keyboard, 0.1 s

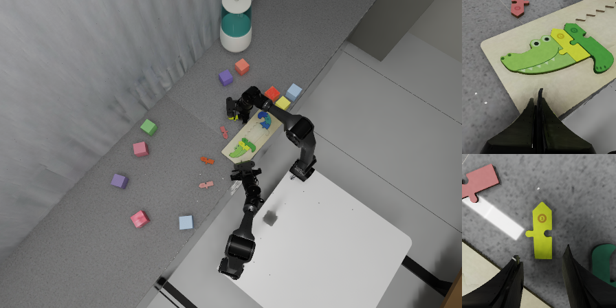R 45 1324 580, -22 97 3, -3 -4 100, 37. L 52 1348 327, -23 63 74, 97 5 25, 0. Camera 1365, 0 96 27, 100 0 0

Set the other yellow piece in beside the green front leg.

R> f3
